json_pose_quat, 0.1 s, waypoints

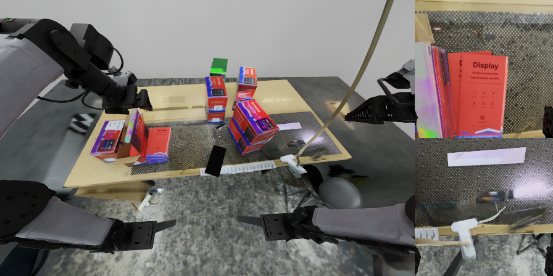R 274 -471 297, 46 2 -89, 1 -100 -2, 94. L 392 253 236, 33 -13 -93, 2 -99 15, 93. Camera 55 15 546, 54 -4 -84, -5 -100 2
{"right": {"position": [0.274, -0.471, 0.297], "rotation": [0.011, -0.971, -0.002, -0.239], "gripper": 0.094}, "left": {"position": [0.392, 0.253, 0.236], "rotation": [0.072, 0.983, 0.021, 0.166], "gripper": 0.093}}

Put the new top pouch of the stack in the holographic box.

{"left": {"position": [0.394, 0.219, 0.254], "rotation": [0.028, 0.979, 0.030, 0.199], "gripper": 0.094}}
